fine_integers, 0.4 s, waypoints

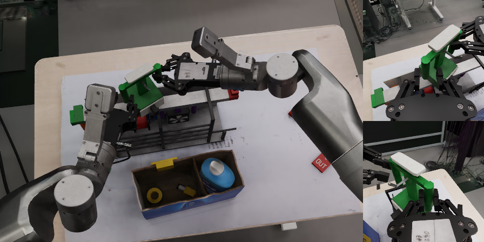R 566 -20 298, 29 92 -25, 95 -30 -1, 14. L 506 64 309, 86 -28 -42, -31 -95 0, 27. Camera 175 -16 1030, 35 -5 -93, -13 -99 0
56639,-1982,29839,-16404,-11979,-12691,1397,50595,6374,30905,24808,-3969,15863,2696

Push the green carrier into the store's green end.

56728,-2076,29821,-16447,-11956,-12726,0,52589,6017,29803,24867,-3927,15769,1756
